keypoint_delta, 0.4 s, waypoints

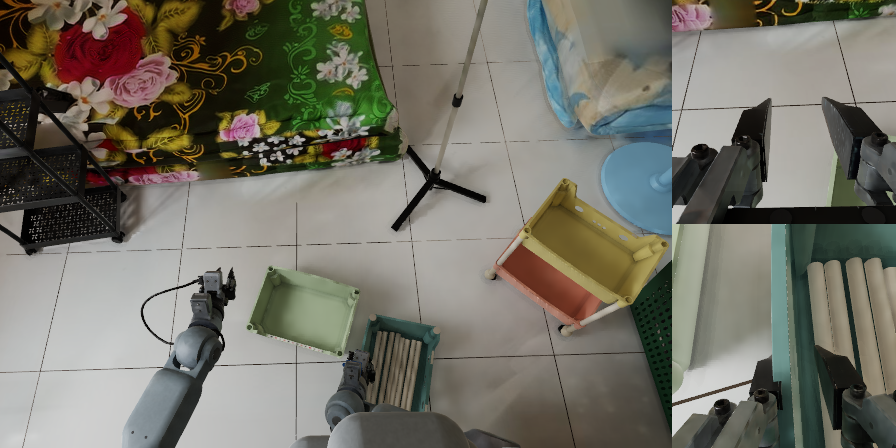R 60 1472 234, 22 80 56, 97 -12 -21, 21. L -332 1230 435, -1 57 82, 100 0 1, 33. Camera 1532, -2 91 42, 100 2 0

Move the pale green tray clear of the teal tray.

R499486501495501499504500497 L500500500496500500505500500
